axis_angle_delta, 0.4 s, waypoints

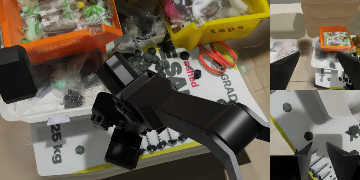R 276 -34 24, 11 17 -98, 81 -59 -1, 31. L 349 165 328, 75 -1 -66, -3 -100 -2, 86. Camera 104 5 739, 33 -11 -94, -31 -95 0

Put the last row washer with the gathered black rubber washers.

right position: -1.1 2.6 0.0; rotation: 0.40 -0.20 -0.89 3.3; gripper: 3.0
left position: 0.0 0.0 0.0; rotation: -0.57 -0.42 0.70 0.1
